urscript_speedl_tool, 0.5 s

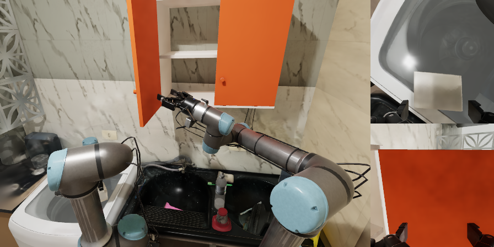R -91 232 831, -81 -25 53, -55 0 -83, 88. L -508 818 924, -3 100 8, -46 -8 88, 88. Camera 996, 0 41 91, 100 0 0

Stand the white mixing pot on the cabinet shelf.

speedl(in_tool([0.000, 0.000, 0.000, 0.00, 0.00, 0.00]), a=5) # right
rq_move(0) # right
speedl(in_tool([0.001, 0.000, 0.009, 0.00, 0.00, 0.00]), a=5) # left
rq_move(0) # left
